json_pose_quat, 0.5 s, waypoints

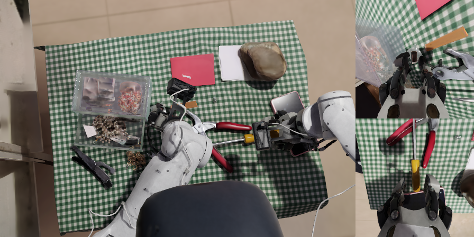R 300 -248 59, -1 50 -86, 100 1 0, 49. L 399 30 23, 49 21 -85, -39 -82 -43, 22. Camera 184 11 1301, 15 -2 -99, -14 -99 0
{"right": {"position": [0.300, -0.248, 0.059], "rotation": [0.186, -0.681, -0.685, -0.182], "gripper": 0.049}, "left": {"position": [0.399, 0.030, 0.023], "rotation": [0.172, -0.928, 0.250, -0.216], "gripper": 0.022}}

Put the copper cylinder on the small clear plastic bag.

{"right": {"gripper": 0.050}, "left": {"position": [0.389, 0.030, 0.044], "rotation": [0.167, -0.930, 0.249, -0.214], "gripper": 0.023}}
